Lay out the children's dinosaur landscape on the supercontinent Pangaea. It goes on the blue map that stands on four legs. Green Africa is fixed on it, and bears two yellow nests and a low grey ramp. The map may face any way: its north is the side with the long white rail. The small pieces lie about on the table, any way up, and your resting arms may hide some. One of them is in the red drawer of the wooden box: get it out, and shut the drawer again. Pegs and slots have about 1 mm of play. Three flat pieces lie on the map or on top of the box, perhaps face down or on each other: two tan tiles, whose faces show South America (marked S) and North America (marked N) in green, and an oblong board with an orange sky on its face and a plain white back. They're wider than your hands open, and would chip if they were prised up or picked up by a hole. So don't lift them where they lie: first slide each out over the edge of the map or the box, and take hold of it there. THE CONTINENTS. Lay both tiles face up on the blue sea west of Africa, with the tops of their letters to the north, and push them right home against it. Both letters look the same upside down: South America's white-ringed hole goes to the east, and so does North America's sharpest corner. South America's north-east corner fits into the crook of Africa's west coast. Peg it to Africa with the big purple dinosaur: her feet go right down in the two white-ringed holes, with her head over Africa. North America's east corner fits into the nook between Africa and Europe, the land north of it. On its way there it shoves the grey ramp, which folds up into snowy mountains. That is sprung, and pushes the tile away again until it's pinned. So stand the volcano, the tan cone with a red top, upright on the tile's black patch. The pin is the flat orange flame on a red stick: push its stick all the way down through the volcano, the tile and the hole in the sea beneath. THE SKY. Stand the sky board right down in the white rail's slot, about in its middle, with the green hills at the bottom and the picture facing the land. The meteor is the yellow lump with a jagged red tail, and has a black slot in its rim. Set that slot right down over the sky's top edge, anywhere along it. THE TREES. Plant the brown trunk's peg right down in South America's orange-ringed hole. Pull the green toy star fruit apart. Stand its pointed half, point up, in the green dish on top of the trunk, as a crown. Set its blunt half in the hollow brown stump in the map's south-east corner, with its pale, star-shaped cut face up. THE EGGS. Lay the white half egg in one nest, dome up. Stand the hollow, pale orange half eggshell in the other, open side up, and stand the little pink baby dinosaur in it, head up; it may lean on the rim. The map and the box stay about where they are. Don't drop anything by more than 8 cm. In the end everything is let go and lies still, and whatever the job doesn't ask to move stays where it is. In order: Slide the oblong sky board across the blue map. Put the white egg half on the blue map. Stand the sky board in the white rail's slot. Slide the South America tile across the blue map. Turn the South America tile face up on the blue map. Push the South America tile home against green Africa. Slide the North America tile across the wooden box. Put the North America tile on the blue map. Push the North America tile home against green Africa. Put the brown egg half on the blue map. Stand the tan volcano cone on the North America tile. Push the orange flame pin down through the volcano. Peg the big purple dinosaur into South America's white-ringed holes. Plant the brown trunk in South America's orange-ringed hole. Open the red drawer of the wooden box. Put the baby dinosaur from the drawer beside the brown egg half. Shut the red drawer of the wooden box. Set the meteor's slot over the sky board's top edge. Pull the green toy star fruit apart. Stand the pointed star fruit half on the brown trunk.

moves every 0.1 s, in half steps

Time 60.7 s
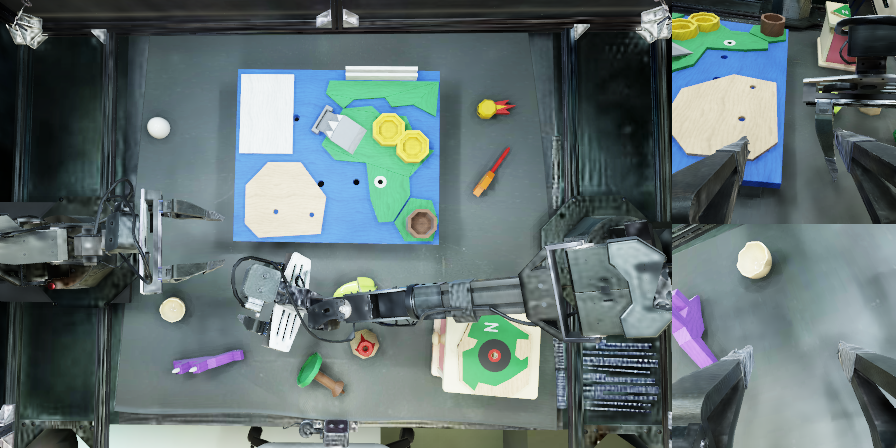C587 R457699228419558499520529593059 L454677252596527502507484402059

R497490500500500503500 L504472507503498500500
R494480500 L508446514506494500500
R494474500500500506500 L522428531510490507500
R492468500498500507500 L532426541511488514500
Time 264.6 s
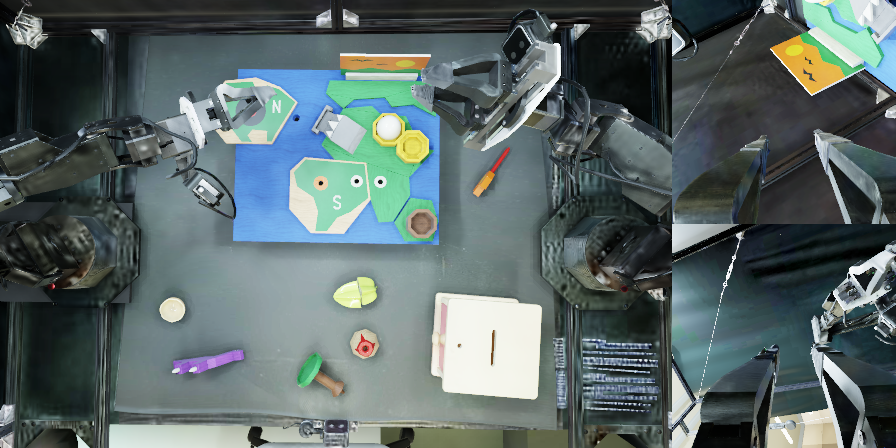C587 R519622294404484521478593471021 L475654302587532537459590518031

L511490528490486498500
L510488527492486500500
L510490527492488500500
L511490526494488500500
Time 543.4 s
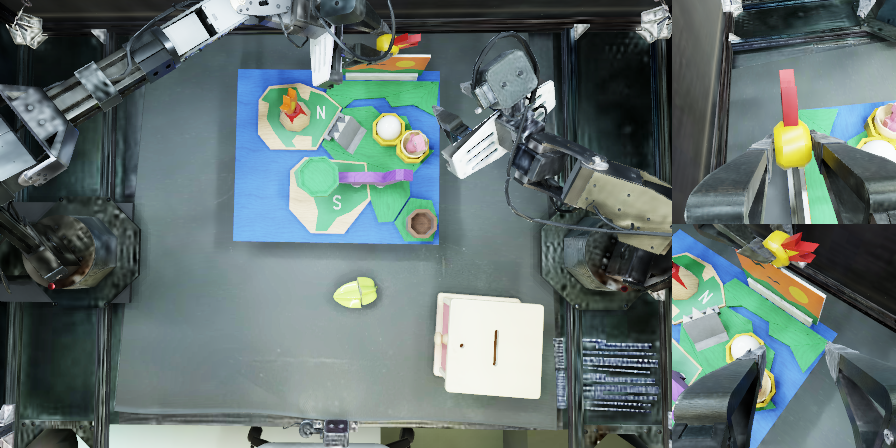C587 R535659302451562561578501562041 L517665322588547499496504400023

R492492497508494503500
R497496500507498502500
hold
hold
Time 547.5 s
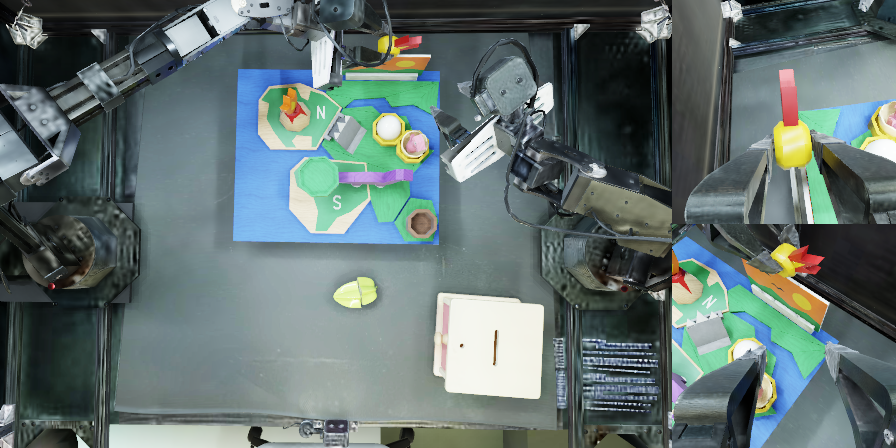C587 R534658302449559563577499564041 L517666322589545498494507400023

L500492500
L500492500
L500494500
L500496500
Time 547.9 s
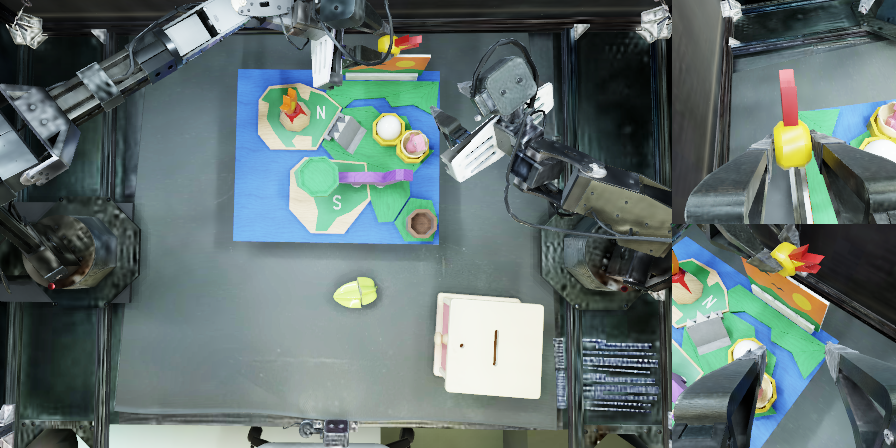C587 R534658302449559563577499564041 L517666322589546498495507400023

L500494500
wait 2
L500496500
L500496500
L500496500
hold
L499500499499500501490
L496500496497500506490
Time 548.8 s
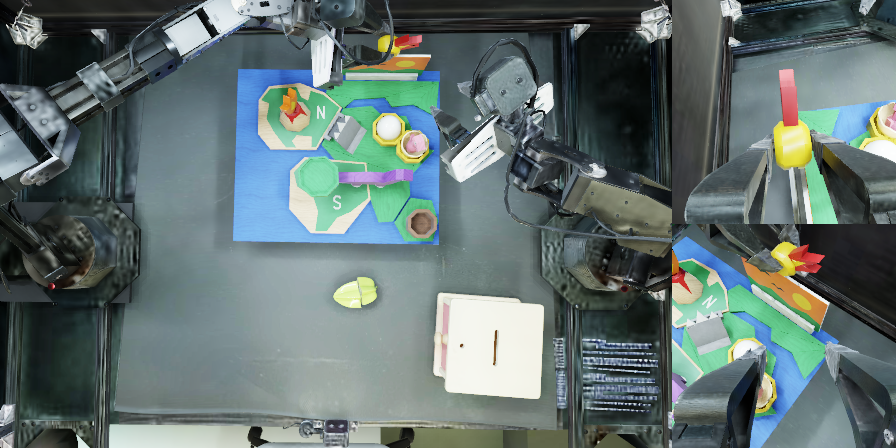C587 R534658302449559563577499564041 L517666322589547498495506400023

L496502496
L497498497
L500498497
L500496497
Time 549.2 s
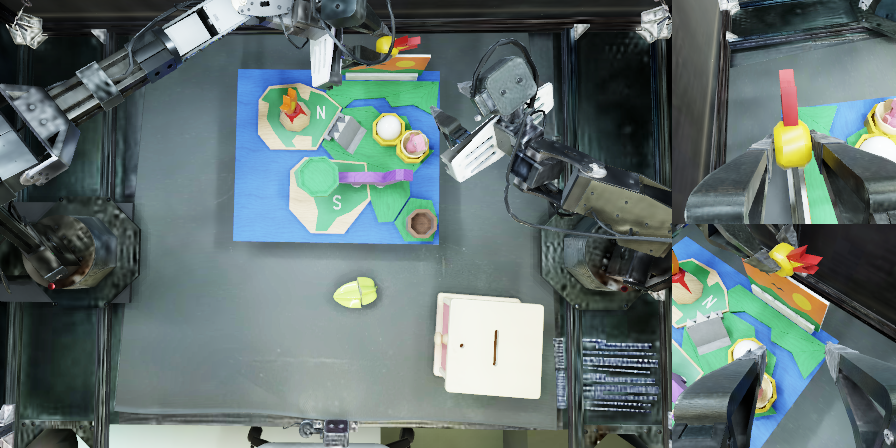C587 R534658302449559563577499564041 L517666322588548498495505400023

L500496497
L500496497
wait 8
L500502500
L500504500
L500506500
L500508500
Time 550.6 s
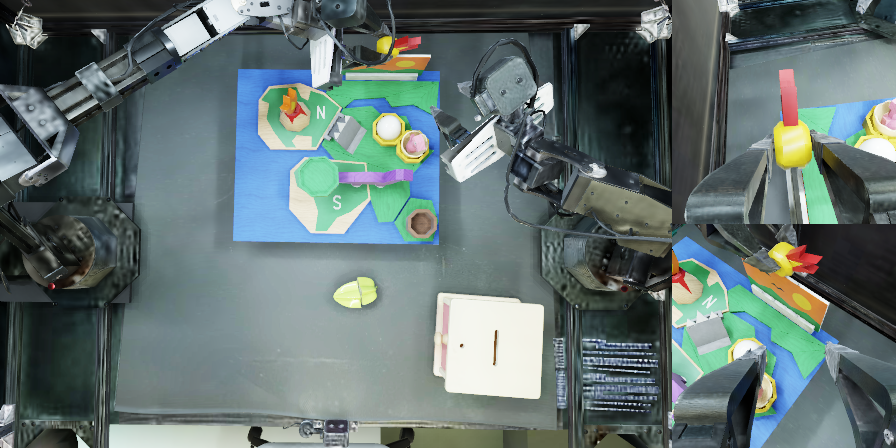C587 R534658302449559563577499564041 L517665322588548498495505400023

L500510500
L500510500
L499512499
L499514499
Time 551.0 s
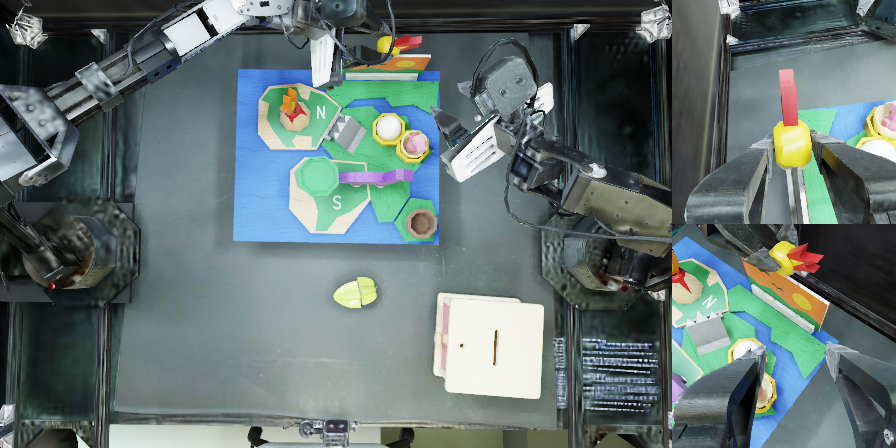C587 R534658302449559563577499564041 L517665322588547498495505400023

L497522500
L497524500
L497528500
L496532499
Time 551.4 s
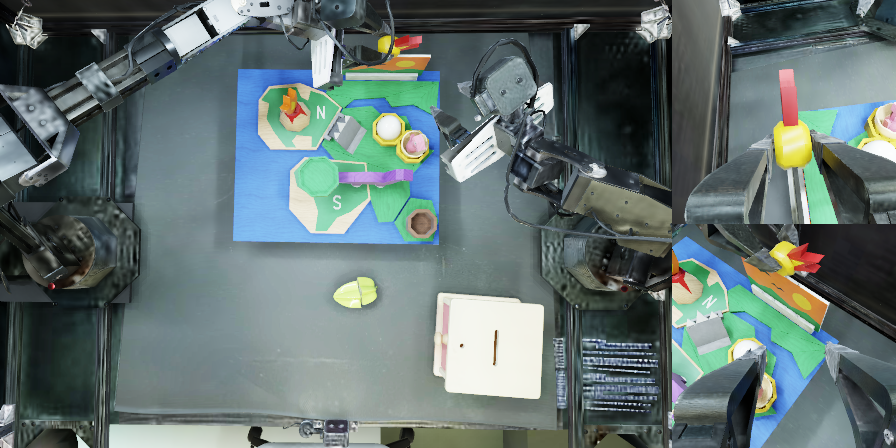C587 R534658302449559563577499564041 L517665322588547498495506400023

L496536499
L497538500
L497538500
L497542500
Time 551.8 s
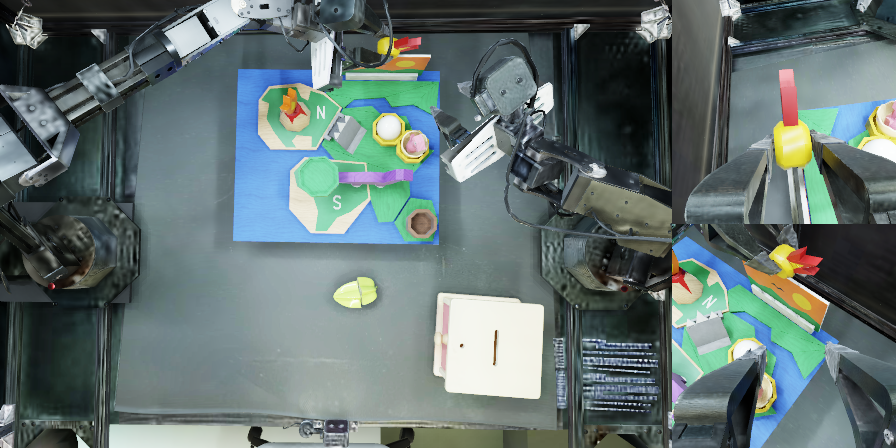C587 R534658302449559563577499564041 L517666322589546498495507400023

L497542500
L497540500496500504490
L496540499497500506490
L496540499496500507490
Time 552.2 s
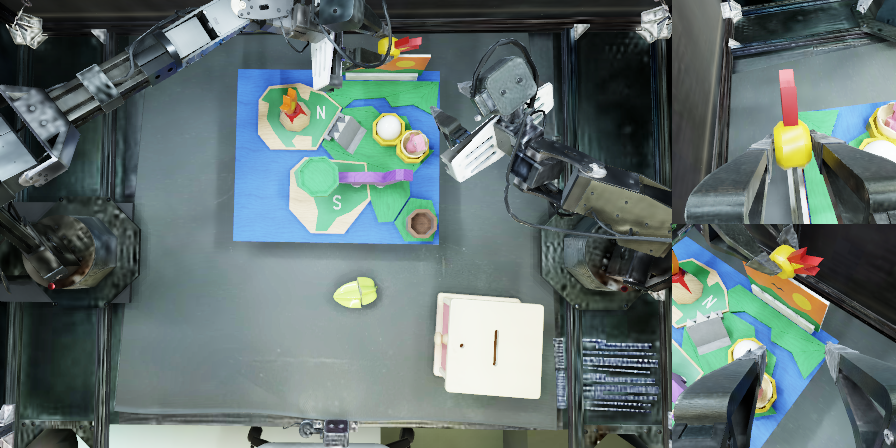C587 R534658302449559563577499564041 L517666322589545498495507400023

L496540499496500507490
L500500500500500500490
L500500500
hold
L500504500
L500498500
L500492500
L500490500
L500492500
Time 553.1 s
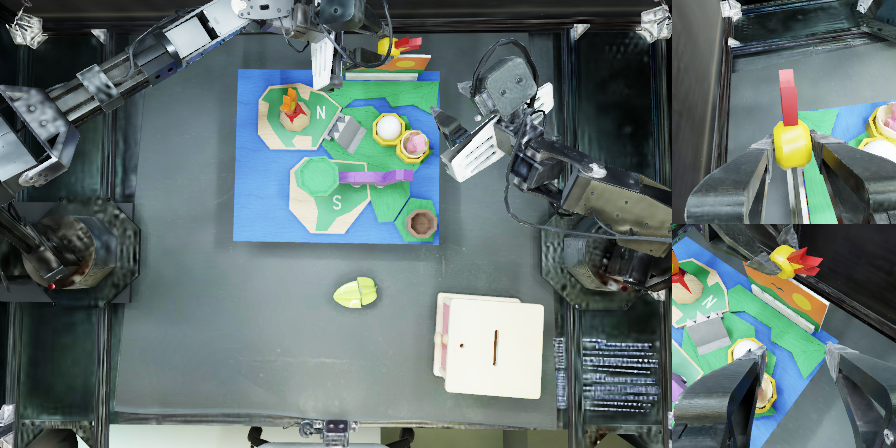C587 R534658302449559563577499564041 L517666322589545498495506400023

L500490500
L500492500
L500492500
L500492500
L500494500
L500492500
L501492501
L501492501
L500494500
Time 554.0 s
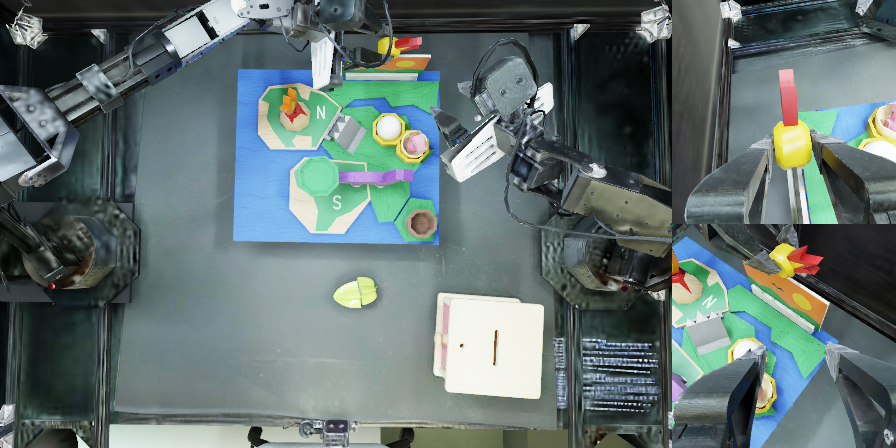C587 R534658302449559563577499564041 L517666322589545498495507400023

hold
hold
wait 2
L500498500
L500496500
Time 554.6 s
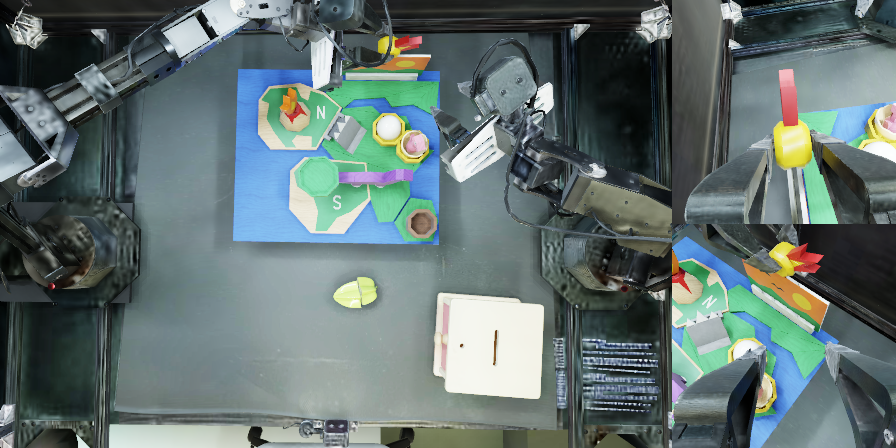C587 R534658302449559563577499564041 L517665322589545498495507400023

L500496500
L500496500
hold
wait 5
L499504496499500501490
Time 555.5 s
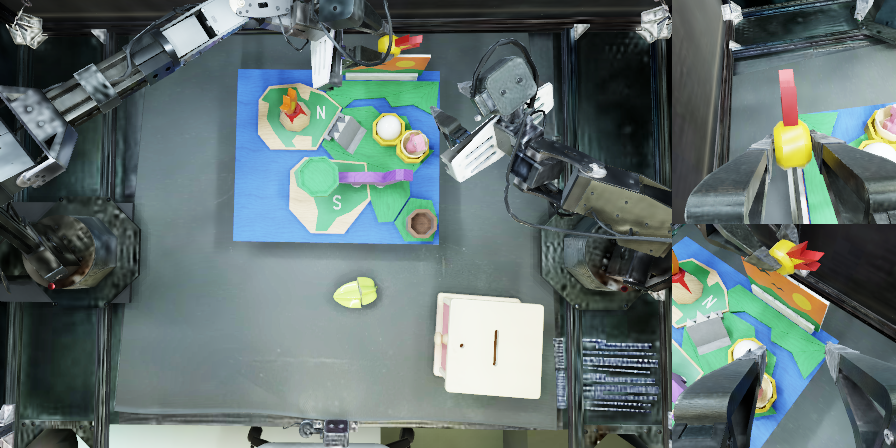C587 R534658302449559563577499564041 L517664322589545499495507400023

L497506494499502504490
L494508491497502506490
L496508490497502506490
L497506494
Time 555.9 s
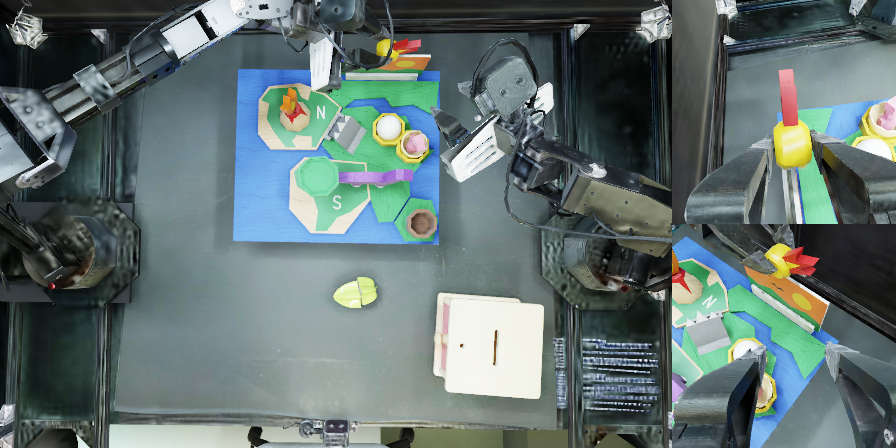C587 R534658302449559563577499564041 L517665321588547497494505400023

L499504496
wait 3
L499504499
L500504500
L500508500
L500510500
L500512500
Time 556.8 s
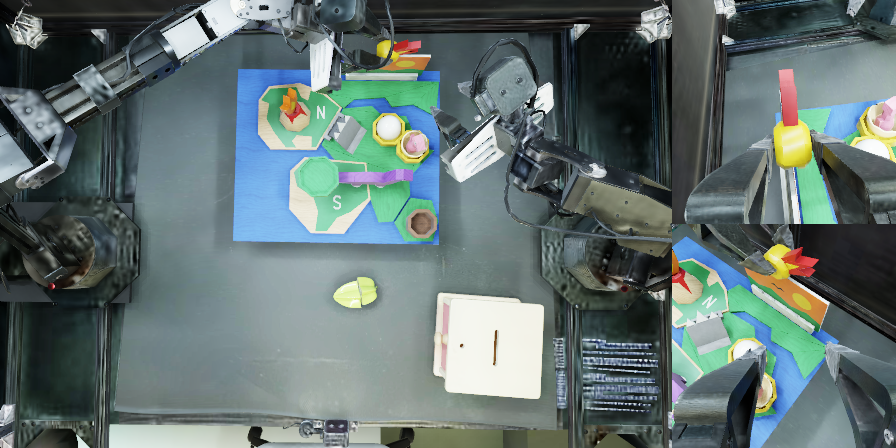C587 R534658302449559563577499564041 L517665320588547497494505400023

L497514500
L499516499
L499518499
L497522500
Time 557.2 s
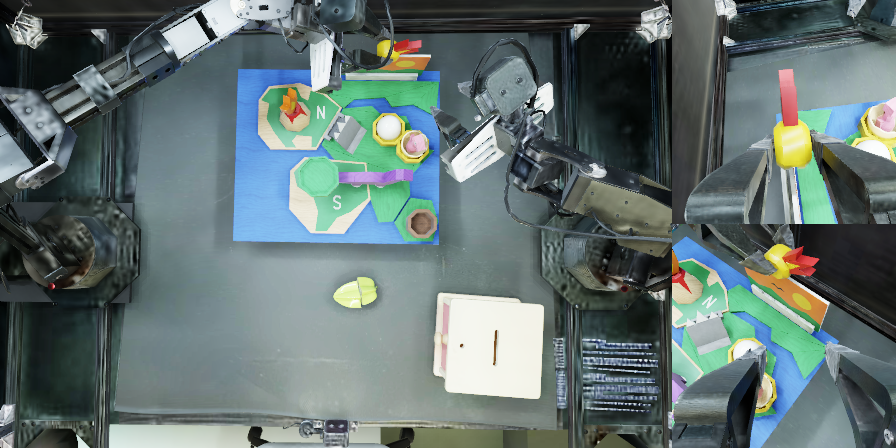C587 R534658302449559563577499564041 L517665320588547497494505400023

L497528497
L497530497
L499530499
L499532499
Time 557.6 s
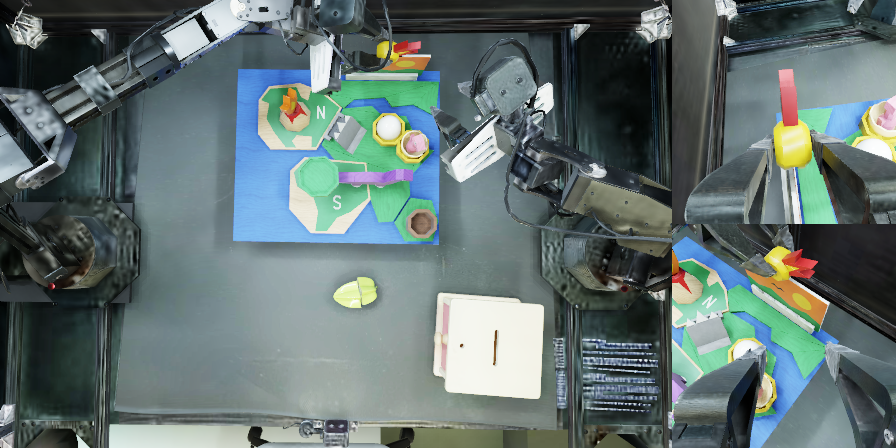C587 R534658302449559563577499564041 L517666320589546497494506400023

L499536499
L499540499
L499542499497500506490
L499540499497500506490
